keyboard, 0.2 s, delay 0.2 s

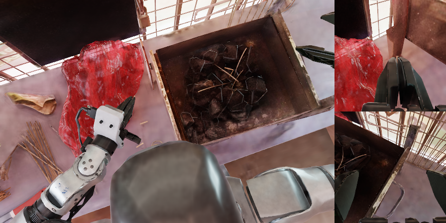R 283 452 236, -61 60 51, 66 4 75, 82. L -81 560 128, 41 31 86, 90 0 -43, 1. Camera 691, 0 98 18, 100 0 0

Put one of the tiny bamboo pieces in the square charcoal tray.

L> d16 r27 w3 e7 j3 x1
